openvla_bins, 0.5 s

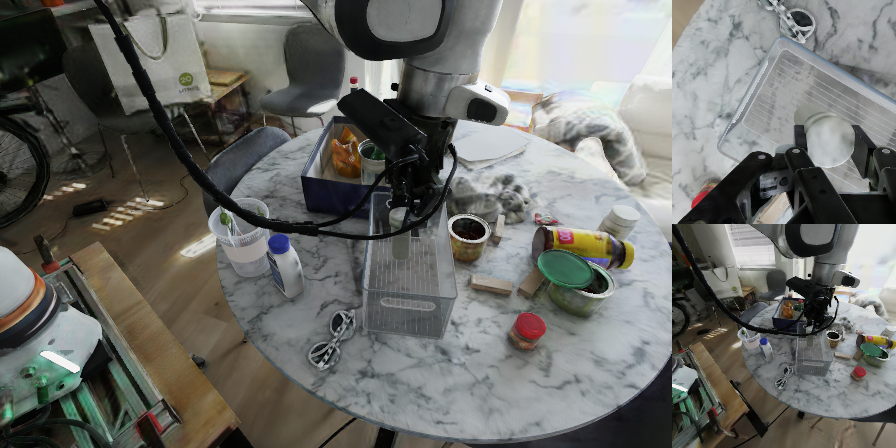R 103 -12 519, -9 79 61, -34 -59 73, 37. Camera 571, -5 -72 -69

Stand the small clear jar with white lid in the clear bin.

137 132 123 128 130 130 0
